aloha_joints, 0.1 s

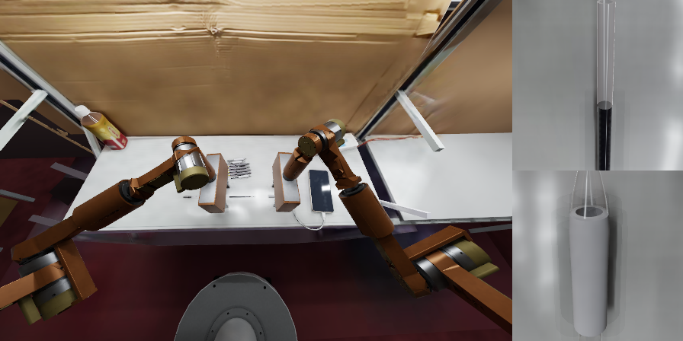R joints 143 -89 -106 -78 28 108 126, 541 -135 27, -1 12 -99, -100 -5 1, 64. L joints 36 106 -52 -73 -26 99 -155, 534 39 23, 0 -14 -99, 100 4 0, 64. Base. Camera 346 -66 558, 48 0 -88, 3 -100 1
[0.625, 1.843, -0.903, -1.266, -0.446, 1.721, -2.703, 0.77, 2.502, -1.554, -1.852, -1.358, 0.497, 1.893, 2.193, 0.76, 0.000, 0.000, 0.000]

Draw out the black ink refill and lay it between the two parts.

[0.615, 1.840, -0.911, -1.289, -0.453, 1.751, -2.708, 1.00, 2.512, -1.551, -1.843, -1.380, 0.503, 1.925, 2.199, 1.00, 0.000, 0.000, 0.000]
